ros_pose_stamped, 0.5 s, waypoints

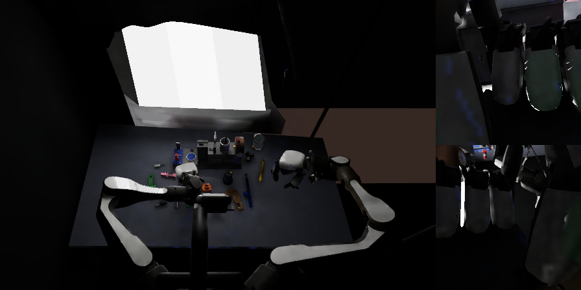R 350 -275 173, -51 50 -70, -70 -71 1, 31, tips 30 101 70, 32 44 75, 19 75 5, 35 73 -7, 50 72 -24. L 422 86 16, 28 -53 -80, 86 50 -3, 9, tips 39 -94 63, 37 -59 67, 19 -76 8, 34 -74 -5, 46 -74 -24. Camera -130 -3 1137, 57 -1 -82, 0 -100 2
right_pose: {position: {x: 0.3502, y: -0.2751, z: 0.1735}, orientation: {x: -0.853, y: 0.351, z: 0.359, w: 0.144}}
right_gripper: {position: 0.0313}
right_thumb: {thumb_x: 0.0299, thumb_y: 0.1012, thumb_z: 0.0696}
right_index: {index_x: 0.0318, index_y: 0.0445, index_z: 0.0749}
right_middle: {middle_x: 0.0192, middle_y: 0.0754, middle_z: 0.0049}
right_ring: {ring_x: 0.0352, ring_y: 0.0730, ring_z: -0.0072}
right_little: {little_x: 0.0497, little_y: 0.0721, little_z: -0.0240}
left_pose: {position: {x: 0.4224, y: 0.0864, z: 0.0163}, orientation: {x: 0.469, y: 0.825, z: -0.168, w: 0.265}}
left_gripper: {position: 0.0088}
left_thumb: {thumb_x: 0.0393, thumb_y: -0.0938, thumb_z: 0.0635}
left_index: {index_x: 0.0369, index_y: -0.0586, index_z: 0.0666}
left_middle: {middle_x: 0.0192, middle_y: -0.0759, middle_z: 0.0081}
left_ring: {ring_x: 0.0341, ring_y: -0.0735, ring_z: -0.0054}
left_little: {little_x: 0.0458, little_y: -0.0737, little_z: -0.0241}

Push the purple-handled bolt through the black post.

right_pose: {position: {x: 0.3502, y: -0.2750, z: 0.1734}, orientation: {x: -0.853, y: 0.351, z: 0.359, w: 0.143}}
right_gripper: {position: 0.0281}
right_thumb: {thumb_x: 0.0299, thumb_y: 0.1013, thumb_z: 0.0697}
right_index: {index_x: 0.0318, index_y: 0.0443, index_z: 0.0750}
left_pose: {position: {x: 0.4795, y: 0.0725, z: 0.1161}, orientation: {x: 0.696, y: 0.612, z: -0.054, w: 0.372}}
left_gripper: {position: 0.0000}
left_thumb: {thumb_x: 0.0393, thumb_y: -0.0940, thumb_z: 0.0635}
left_index: {index_x: 0.0370, index_y: -0.0578, index_z: 0.0668}
